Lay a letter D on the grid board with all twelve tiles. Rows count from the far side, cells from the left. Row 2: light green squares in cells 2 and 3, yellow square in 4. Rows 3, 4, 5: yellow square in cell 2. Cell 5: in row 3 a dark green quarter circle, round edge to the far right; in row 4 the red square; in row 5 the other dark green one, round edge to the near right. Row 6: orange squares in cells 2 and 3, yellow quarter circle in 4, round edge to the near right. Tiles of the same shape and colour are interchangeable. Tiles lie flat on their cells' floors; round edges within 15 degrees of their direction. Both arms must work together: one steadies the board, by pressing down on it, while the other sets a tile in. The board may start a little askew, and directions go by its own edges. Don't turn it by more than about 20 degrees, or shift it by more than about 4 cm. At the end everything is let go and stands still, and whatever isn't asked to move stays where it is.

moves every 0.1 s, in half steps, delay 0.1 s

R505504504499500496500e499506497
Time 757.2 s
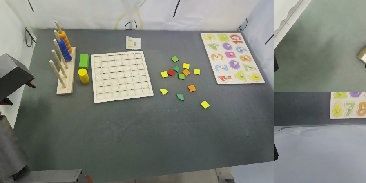C562 R636562325497600502494497600072e595543288 L417624307497596527572483568072e452606241

R516510514498498480500e496518494
R529520531499494461500e494540487
R538526549500488445500e493560478
R537526564502480433500e493572472
R523522580503472425500e494584462
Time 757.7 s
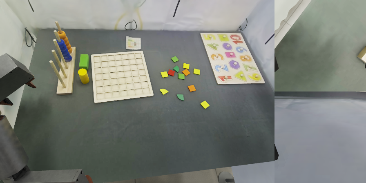C562 R645568337537593505483501599072e594551285 L417624307497596527572483568072e452606241

R499520595505462419500e497590454
R464522604505450417500e498594444
R500500500500500500500
R500500500500500500500
R491504482501508511500
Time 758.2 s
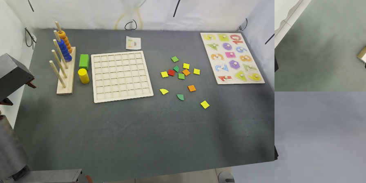C562 R644573342552585508478504598073e593561281 L417624307497596527572483568072e452606241

R498496495
R498494499
R498496499
R490496499
R483494500
R480496502e513508506
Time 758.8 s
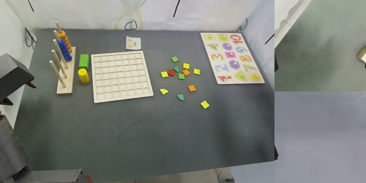C562 R643573341550586507480503598073e593561281 L417624307497596527572483568072e452606241

R483496500e520512509
R491496501
R487498500
R487498500
R487496500e513504506
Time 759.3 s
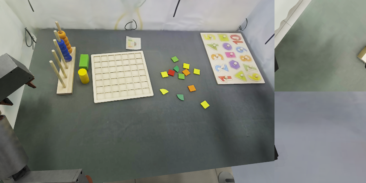C562 R639572342550586508480503598073e595562281 L417624307497596527572483568072e452606241

R489496501e516506508
R495496502
R494498500
R492496499
R494496500
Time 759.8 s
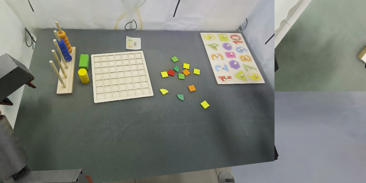C562 R637572342550586508480503598073e596563282 L417624307497596527572483568072e452606241

R494498500
R494498500e511502506
R494496500e513502506
R497496501
R496496501
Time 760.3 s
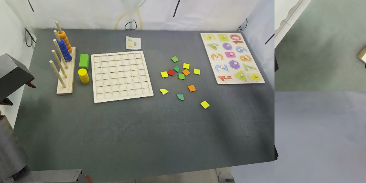C562 R635572342550586508480503598073e597563282 L417624307497596527572483568072e452606241

R496496499
R496498499
R494498500
R494498500
R496496501
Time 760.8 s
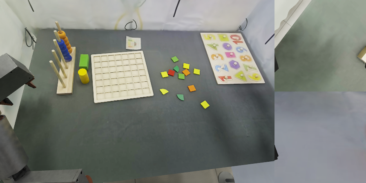C562 R634573342550586508480503598073e596563282 L417624307497596527572483568072e452606241

R496496501
R496496501
hold
Re507502505
Re509502505
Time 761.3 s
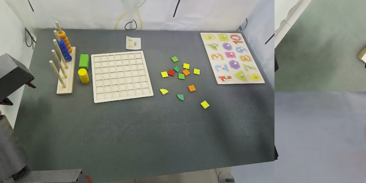C562 R633573342550586507480503598073e596563282 L417624307497596527572483568072e452606241

hold
hold
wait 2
R501502504499498496500e501504498
R502508520500492481500e499516491
R499514540504484463500e496530480
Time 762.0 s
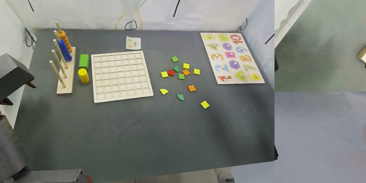C562 R633572344555583509478504598073e596565281 L417624307497596527572483568072e452606241

R489520556504474451500e495542471
R470522570506464441500e493550464
R443528578505456436500e494554456
R411538579504446434500e495556452
R382550573503438437500e497556448
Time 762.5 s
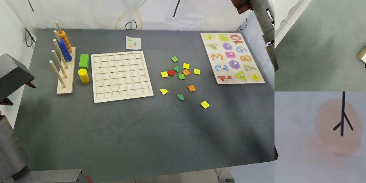C562 R621578364581541541449518584073e595576272 L417624307497596527572483568072e452606241

R358562561501434443500e499550449
R350572541498438451500e499542455
R360576519495446460500e499532461
R388568506495458471500e500524470
R435544499497476484500e500512483
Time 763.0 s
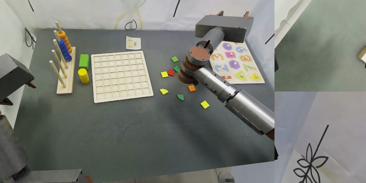C562 R584596375558511581425546548073e595587261 L417624307497596527572483568072e452606241

R478518497498492495500e498504493
R496504499
hold
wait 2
R497496503501500498500e499498502
R485486512504494495500e499498502
